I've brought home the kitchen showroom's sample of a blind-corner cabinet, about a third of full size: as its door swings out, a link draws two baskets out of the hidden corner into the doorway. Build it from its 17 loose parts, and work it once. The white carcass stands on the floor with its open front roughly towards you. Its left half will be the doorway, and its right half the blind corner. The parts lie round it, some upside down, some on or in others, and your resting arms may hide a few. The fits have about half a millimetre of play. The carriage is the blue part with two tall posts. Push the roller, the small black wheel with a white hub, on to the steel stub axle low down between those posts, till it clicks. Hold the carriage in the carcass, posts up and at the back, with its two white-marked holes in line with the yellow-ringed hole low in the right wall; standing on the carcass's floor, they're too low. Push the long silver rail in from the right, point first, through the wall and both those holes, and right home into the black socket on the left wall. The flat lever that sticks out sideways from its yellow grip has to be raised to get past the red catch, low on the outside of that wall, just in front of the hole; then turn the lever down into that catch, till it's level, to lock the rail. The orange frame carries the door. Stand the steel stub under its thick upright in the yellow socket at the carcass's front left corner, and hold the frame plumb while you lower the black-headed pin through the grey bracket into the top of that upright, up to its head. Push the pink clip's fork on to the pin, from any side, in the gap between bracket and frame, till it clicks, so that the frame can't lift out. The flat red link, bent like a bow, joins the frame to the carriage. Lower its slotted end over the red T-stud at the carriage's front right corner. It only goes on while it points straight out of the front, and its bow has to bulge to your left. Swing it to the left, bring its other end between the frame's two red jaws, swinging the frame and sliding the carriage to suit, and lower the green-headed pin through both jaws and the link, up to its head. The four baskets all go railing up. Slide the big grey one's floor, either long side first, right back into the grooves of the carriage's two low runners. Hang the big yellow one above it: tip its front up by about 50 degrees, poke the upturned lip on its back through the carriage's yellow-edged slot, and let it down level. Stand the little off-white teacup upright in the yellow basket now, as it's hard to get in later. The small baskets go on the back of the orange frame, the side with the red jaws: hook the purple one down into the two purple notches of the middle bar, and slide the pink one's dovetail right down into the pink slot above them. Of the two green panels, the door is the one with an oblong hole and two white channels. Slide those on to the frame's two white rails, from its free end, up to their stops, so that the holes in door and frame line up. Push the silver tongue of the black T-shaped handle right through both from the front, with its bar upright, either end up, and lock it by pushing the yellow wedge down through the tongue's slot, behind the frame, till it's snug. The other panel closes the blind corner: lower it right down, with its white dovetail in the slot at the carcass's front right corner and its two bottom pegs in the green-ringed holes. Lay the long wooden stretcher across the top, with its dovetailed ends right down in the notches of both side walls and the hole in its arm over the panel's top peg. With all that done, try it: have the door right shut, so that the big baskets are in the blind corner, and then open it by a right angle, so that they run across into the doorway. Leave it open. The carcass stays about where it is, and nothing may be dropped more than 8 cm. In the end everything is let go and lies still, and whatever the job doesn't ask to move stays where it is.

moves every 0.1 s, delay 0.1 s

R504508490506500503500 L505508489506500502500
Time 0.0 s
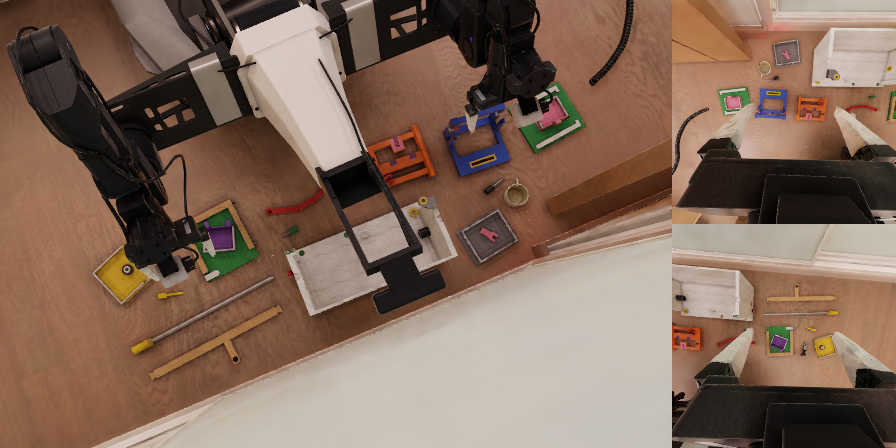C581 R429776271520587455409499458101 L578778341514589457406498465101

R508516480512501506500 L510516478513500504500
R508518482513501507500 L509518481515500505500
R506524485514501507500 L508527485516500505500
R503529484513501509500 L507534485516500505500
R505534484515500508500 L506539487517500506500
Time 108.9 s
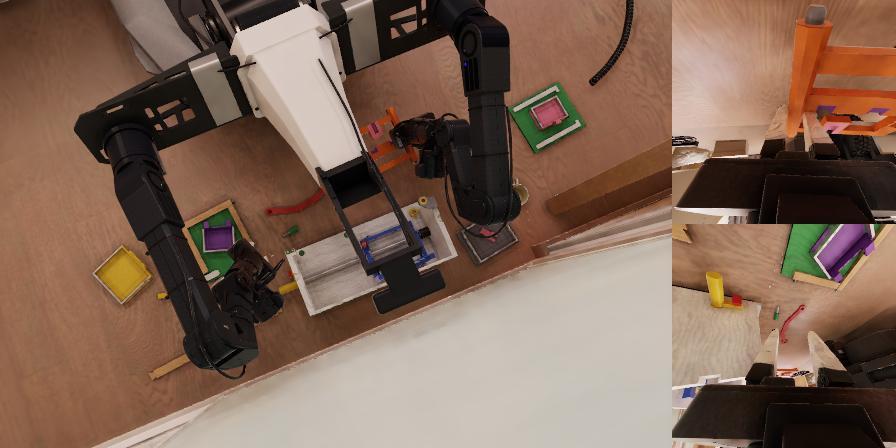C581 R456838285507591540431476568036 L537850360469590532414488451018

R497490506501488499500 L462483492506495511490
R498490506501487499500 L462484488506494511490
R499490506501485498500 L462484488507494511490
R501491506501487498500 L466486488506495510490
R503491506501487498500 L466487485507495511490
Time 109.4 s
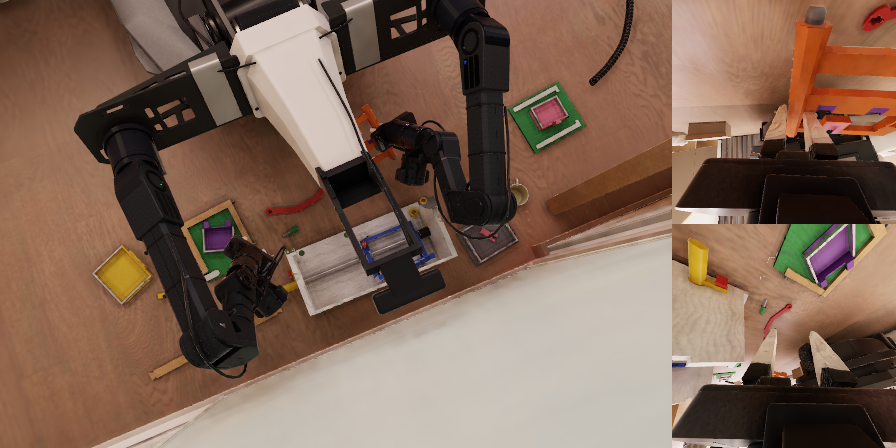C581 R454834288499591542417476550040 L521843359453578540421483441018

R504490507501484498500 L464487484510494512490
R504493504501488498500 L473490485506496509490
R507493504501488498500 L474492485506496510490
R507492505501484498500 L470490485511494512490
R511491508502480497500 L464489482512493514490
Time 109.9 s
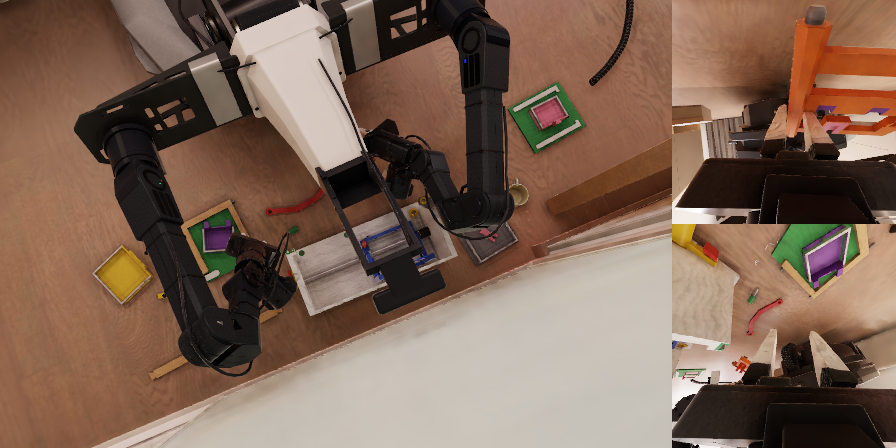C581 R454830291490590543407476528040 L508839354438563546430482431018

R511492508502480497500 L464490480512493514490
R513494508502481497500 L465489483513494514490
R512495508502481498500 L466490483513494513490
R512496509503480498500 L466491484513494513490
R512496509503480498500 L466492485514494514490
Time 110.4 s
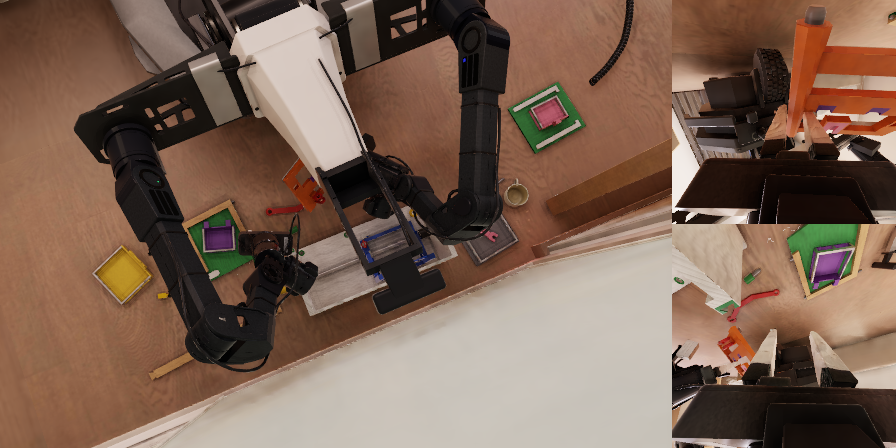C581 R459827294480589541402480495040 L493835345420537548444485418018

R513498508503480498500 L468497487514493514490
R513499508503480498500 L469501488513493513490
R512500508503480498500 L474509492513492513490
R512501509503480498500 L478516494513491513490
R511502509503480499500 L486513500508495507490
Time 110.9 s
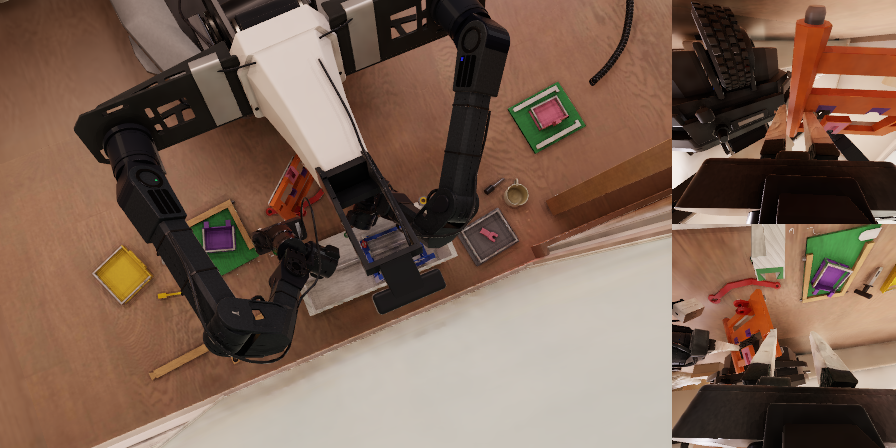C581 R464825297469588536409484461040 L480836337409506541459493409018

R511503510503480499500 L494507505504499502490
R511503510503480499500 L498498503
R510504510504480498500 L497494499
R509504510504480498500 L497494497
R509504510503480499500 L497494497
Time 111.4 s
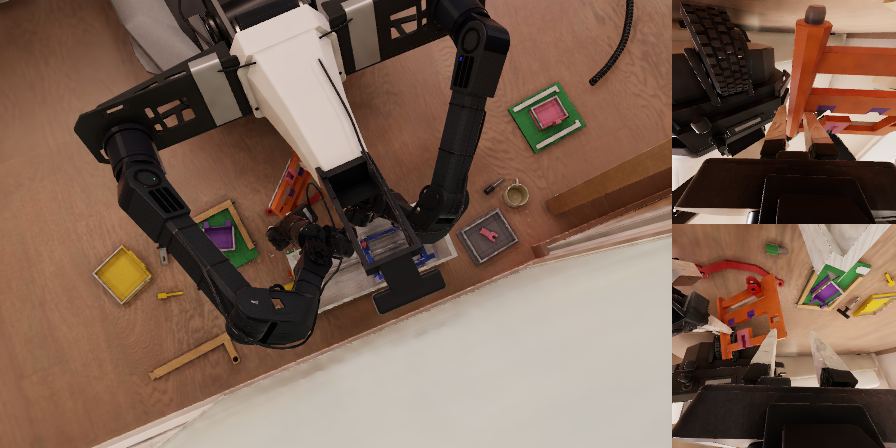C581 R468826300460587528427489432040 L479840339408502539461498408018

R508504511503480499500 L497495497
R506504511503483499500 L498496498
R504503509502487500500 L499498498
R502503508502489500500
R502504508502489500500
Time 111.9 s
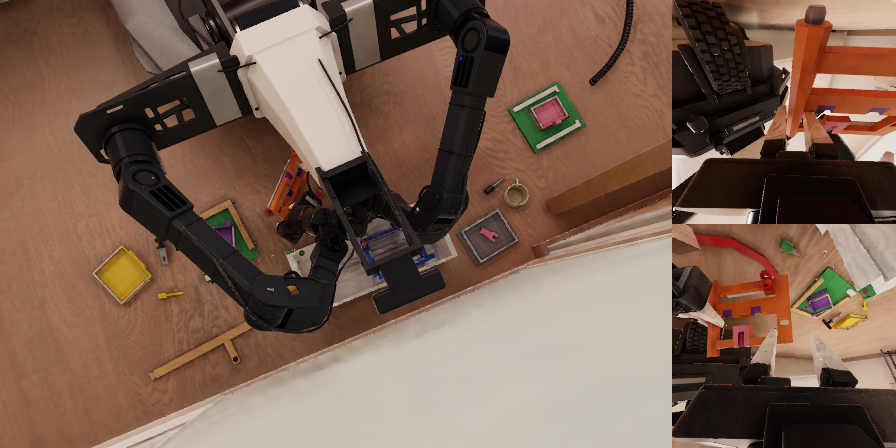C581 R471827303455587520449493415040 L478839339408501539461497408018

R500504508502489500500
R501503508501490500500
R500502506501494500500
R501501504
R501501502
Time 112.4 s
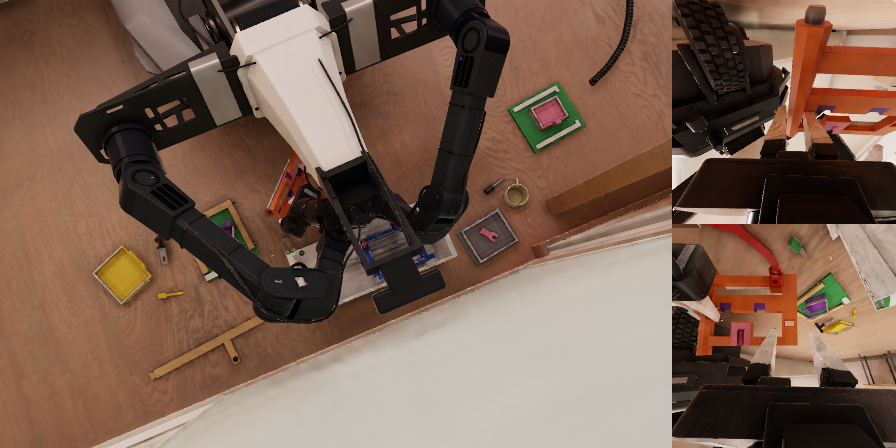C581 R471828305452586516461495408040 L478839338408501539461497408018

hold
hold
hold
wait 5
R496509502500500499500
R494516504500501498500
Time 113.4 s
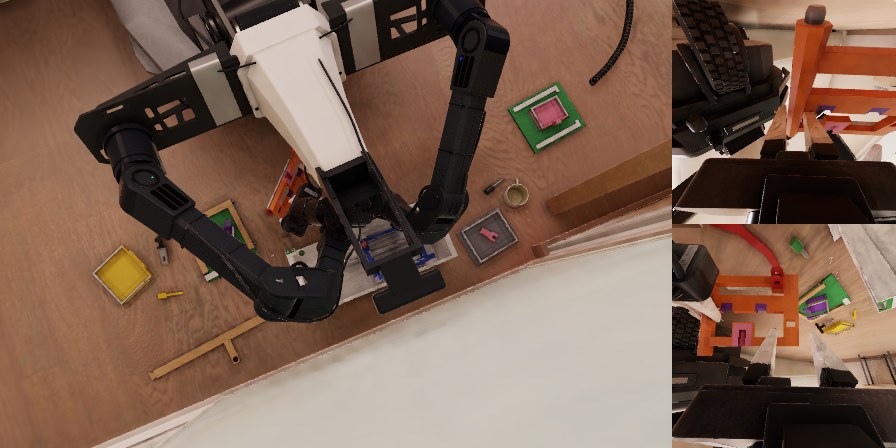C581 R472829306453587516461496408040 L478839338408501539461497408018

R491517505
R490515503501501500500
R493512503
R495508501
R495507501
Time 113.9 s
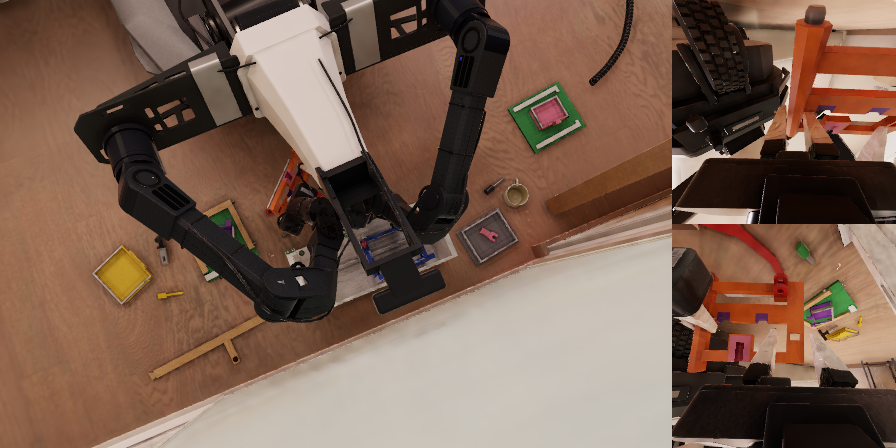C581 R469835307455588517461498408040 L478839338408501539461497408018

R495507501
R494507501
R494507502500501500500
R495507501
R496504500
